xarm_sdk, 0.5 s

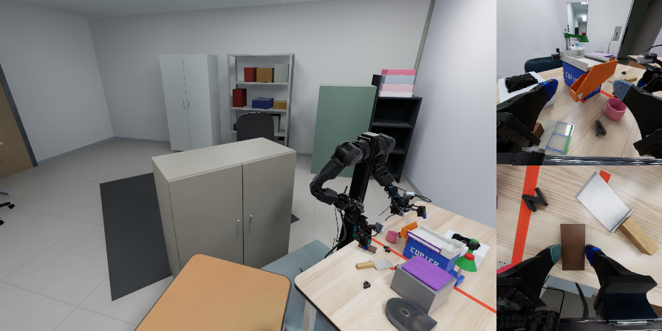R 164 -108 29, 40 13 -91, 31 -95 -1, 40. L 230 168 135, 70 -70 12, -70 -71 1, 95. Camera 590 -1112 843, -76 52 -39, 56 83 0
right.set_servo_cartesian([163.9, -107.5, 29.1, -179.6, -24.8, 17.7])
right.set_gripper_position(357)
left.set_servo_cartesian([230.5, 168.1, 134.6, 4.8, -82.9, 130.4])
left.set_gripper_position(850)

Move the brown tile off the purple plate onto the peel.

right.set_servo_cartesian([163.2, -107.9, 15.6, -179.6, -24.7, 17.8])
right.set_gripper_position(299)
